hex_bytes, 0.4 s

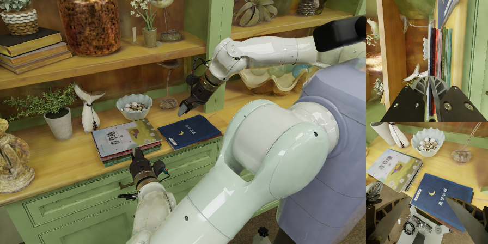R 15 546 893, -50 84 22, 58 14 80, 78. L -175 622 748, -36 0 93, 0 100 0, 0. Camera 677, 0 56 83, 100 0 0

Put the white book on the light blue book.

8008008008008008000008007F27F68087FC7FAFFF
